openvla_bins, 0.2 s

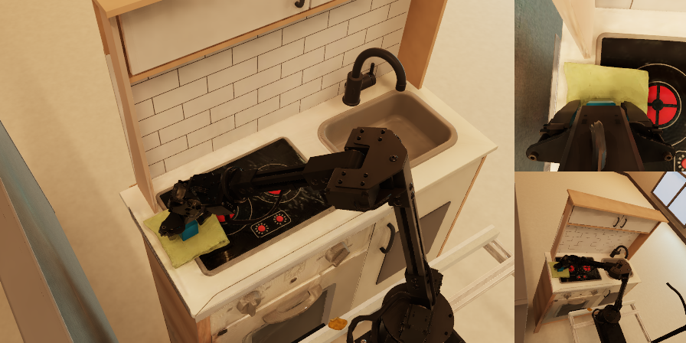R -119 87 933, -24 36 90, 81 -44 39, 49. Camera 799, 1 -65 -76

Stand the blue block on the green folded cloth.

129 124 120 128 128 128 247
